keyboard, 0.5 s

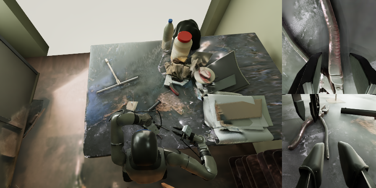R 196 992 277, -85 23 47, 48 0 88, 19. L 44 1029 296, 17 98 -4, -80 12 -59, 36. Camera 1045, -1 88 48, 100 1 0

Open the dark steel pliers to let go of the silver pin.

R> x1 L> d3 r48 s6
